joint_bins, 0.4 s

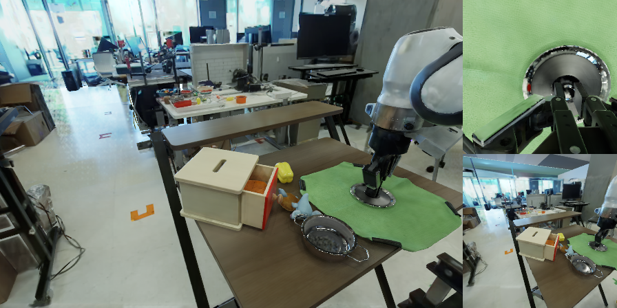R joints -17 46 11 -115 -24 160 -2, 570 -27 24, 0 0 -100, -28 96 0, 17. Camera 268 455 369, 83 -30 -46, -36 -93 -3

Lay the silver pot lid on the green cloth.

128 128 128 128 128 128 129 103
